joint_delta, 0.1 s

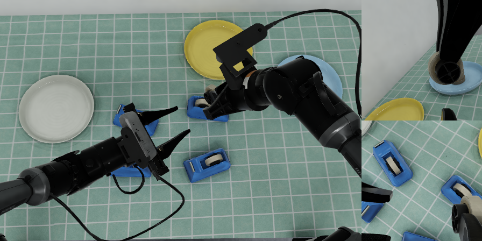R joints 30 80 -67 9 52 -11, 292 -98 228, 40 36 -84, 57 -82 -8, 11. L joints -42 85 -29 23 -48 7, 246 -17 196, 52 -85 -12, -83 -46 -33, 43. Camera -1 0 858, 35 -3 -93, -3 -100 3

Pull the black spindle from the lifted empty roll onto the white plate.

R500500500500500500489 L496513469483504501499
